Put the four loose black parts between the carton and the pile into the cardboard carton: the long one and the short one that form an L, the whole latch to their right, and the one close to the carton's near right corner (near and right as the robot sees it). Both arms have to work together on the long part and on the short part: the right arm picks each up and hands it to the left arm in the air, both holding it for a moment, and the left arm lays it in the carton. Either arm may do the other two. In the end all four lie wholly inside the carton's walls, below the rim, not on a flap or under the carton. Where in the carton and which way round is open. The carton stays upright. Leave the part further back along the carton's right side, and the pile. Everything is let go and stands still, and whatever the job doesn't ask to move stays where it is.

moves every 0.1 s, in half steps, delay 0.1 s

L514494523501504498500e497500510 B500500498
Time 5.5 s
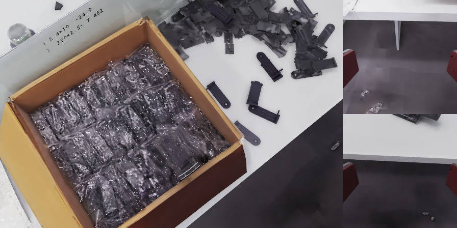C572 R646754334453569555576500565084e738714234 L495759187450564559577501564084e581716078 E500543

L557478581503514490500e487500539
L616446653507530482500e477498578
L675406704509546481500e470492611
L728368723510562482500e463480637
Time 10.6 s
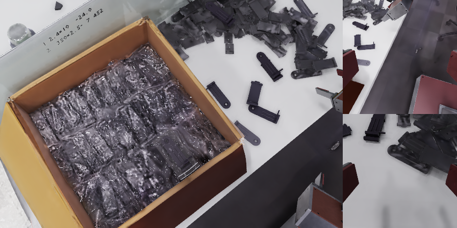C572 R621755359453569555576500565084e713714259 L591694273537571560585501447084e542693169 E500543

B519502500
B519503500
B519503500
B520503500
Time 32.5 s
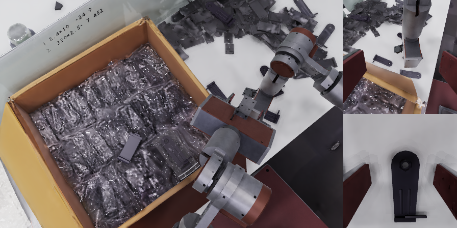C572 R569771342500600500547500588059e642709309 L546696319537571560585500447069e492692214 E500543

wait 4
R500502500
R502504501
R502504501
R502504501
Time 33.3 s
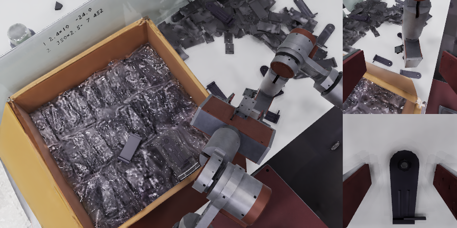C572 R570772342500600500546500589059e643709309 L546696319537571560585500447069e492692214 E500543

R502506501
R500506500
R500504500
R502504501
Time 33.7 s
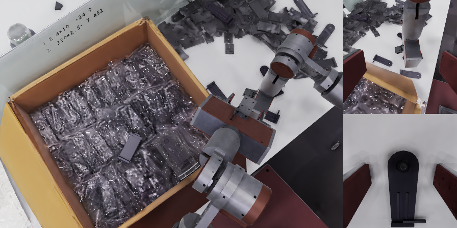C572 R570773343500600500546500589059e643709309 L546696319537571560585500447069e492692214 E500543

R500504500
R500506500
R500506500
R502504501
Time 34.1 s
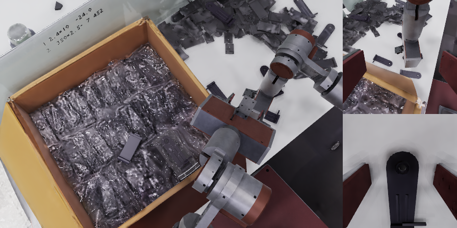C572 R570774343500600500547500589059e643709309 L546696319537571560585500447069e492692214 E500543

R502504501
R500506500
R500504500
hold
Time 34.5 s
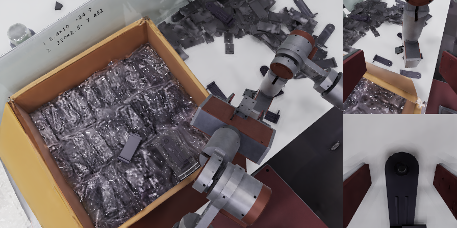C572 R570774343500600500547500589059e643709309 L546696319537571560585500447069e492692214 E500543

hold
R500498500
R500496500
hold
R500500500500500500460
R500500500500500500460
R500500500500500500460
R501500498500500500471
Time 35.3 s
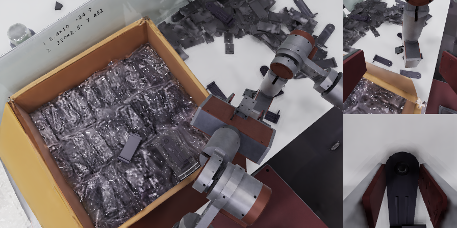C572 R570774343500600500547500589029e643709309 L546696319537571560585500447069e492692214 E500543

R500500500500500500471
R500500500500500500472
R500476500500504500490
R500454500500506500490
R493432505500518500490
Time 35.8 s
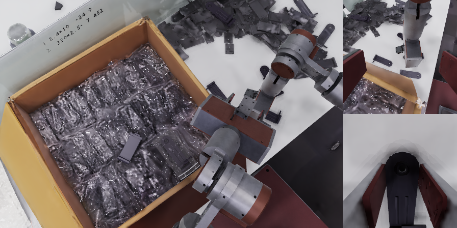C572 R571772342500600499548500588029e643709309 L546696319537571560585500447069e492692214 E500543

R490416505500530500490
R488414505502534501490
R489418504500534500490
R488418505500534500490
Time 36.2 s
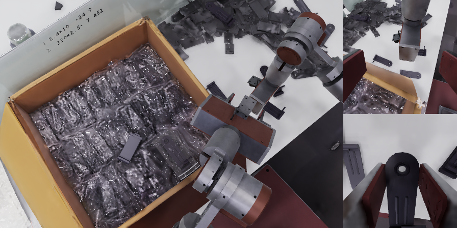C572 R569755344501600500566500575029e637706310 L546696319537571560585500447069e492692214 E500543

R488416505500536500490
R489418504500534500490
R486414504502534501490
R488416505502534501490
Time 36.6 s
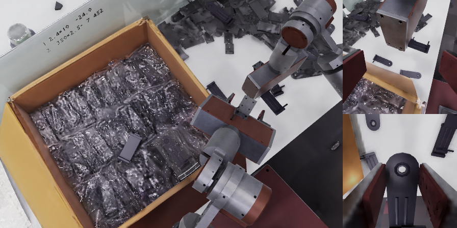C572 R567737345501600500584499554029e628702312 L546696319537571560585500447069e492692214 E500543

R488416505499534502490
R489428504499530502490
R490438505500526500490
R496466502500514500490
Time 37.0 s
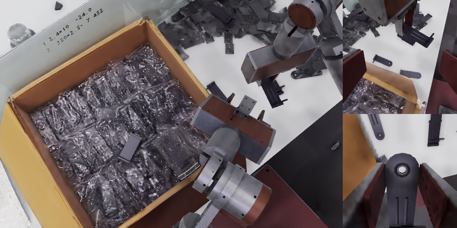C572 R565720346500600499595500532029e619696314 L546696319537571560585500447069e492692214 E500543

R497492500
hold
hold
R500500500500520500490
R500500500501542498490
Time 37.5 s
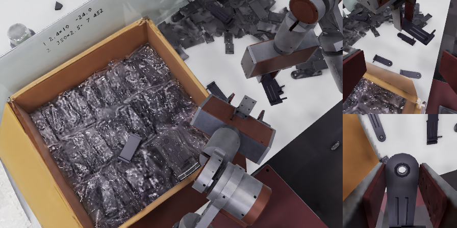C572 R564717346500600500598500522029e616694313 L546696319537571560585500447069e492692214 E500543

R500500500500554500490
R498500499500560500490
R500500497500560500490
R500500497500560500490
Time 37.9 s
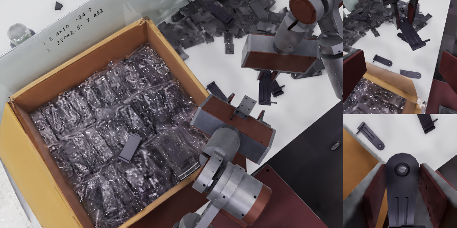C572 R564717346501600500599499483029e614694309 L546696319537571560585500447069e492692214 E500543

R498500499500554500490e492498488
R498500499500548500490e497500495
R500500500500526500490
hold
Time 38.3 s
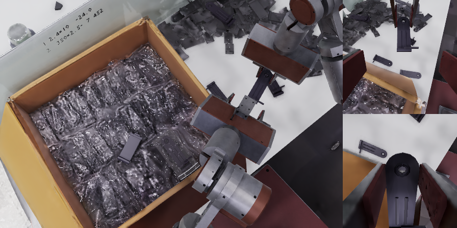C572 R564717346501600500585499447029e612693306 L546696319537571560585500447069e492692214 E500543

hold
hold
L508508509e503498503
L524530534e512496510
L541556559500502497500e523492520
